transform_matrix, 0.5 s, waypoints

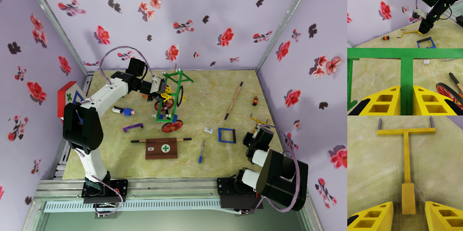R 238 -430 13, 64 -36 -69, -49 -87 0, 36. L 364 9 229, -8 -92 -38, -93 21 -30, 12. Camera -106 -5 847, 50 -1 -86, -1 -100 0
right matrix: 0.598 -0.489 0.636 0.238 -0.335 -0.873 -0.356 -0.430 0.729 0.000 -0.685 0.013; gripper: 0.036
left matrix: -0.356 -0.931 -0.084 0.364 -0.328 0.208 -0.921 0.009 0.875 -0.300 -0.380 0.229; gripper: 0.012

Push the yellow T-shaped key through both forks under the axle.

right matrix: 0.582 -0.479 0.657 0.246 -0.319 -0.878 -0.357 -0.434 0.748 -0.002 -0.664 0.013
left matrix: -0.349 -0.933 -0.087 0.364 -0.331 0.209 -0.920 0.010 0.877 -0.292 -0.382 0.228; gripper: 0.000
